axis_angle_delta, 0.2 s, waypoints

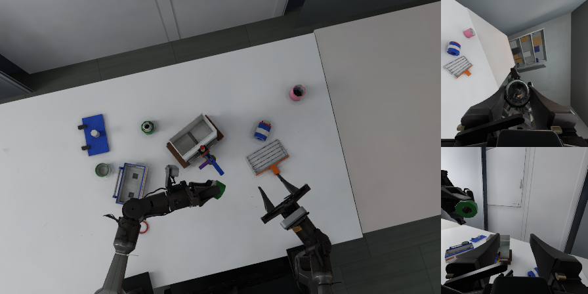R 274 -216 310, 90 41 13, 41 -91 6, 60. L 297 -56 359, 6 -98 -17, -30 -18 94, 45. Camera 237 -64 1499, 15 -3 -99, -22 -98 0

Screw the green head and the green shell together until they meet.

right position: -1.1 3.3 1.0; rotation: 0.18 -0.47 0.86 7.6; gripper: 6.0
left position: 0.0 0.0 0.0; rotation: 0.62 -0.76 -0.21 0.1; gripper: 0.0
